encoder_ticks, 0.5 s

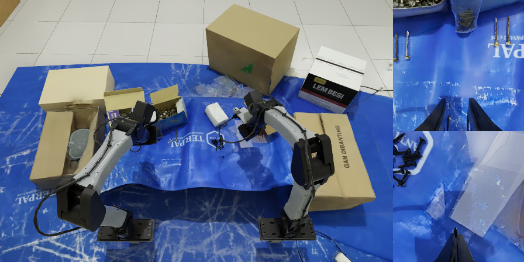R joints 18 105 83 -57 -6 -16, 362 -175 99, 16 17 -97, 57 -82 -5, 2. L joints -19 79 70 -57 -10 -22, 310 234 173, 43 4 -90, 8 -100 0, 17. Camera -185 32 988, 54 0 -84, 0 -100 -1
2253,3238,2996,1400,1977,1865,2,1833,2944,2840,1400,1932,1802,17

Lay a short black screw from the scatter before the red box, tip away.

2155,3122,2802,1524,2061,2099,0,1833,2944,2840,1400,1932,1802,18
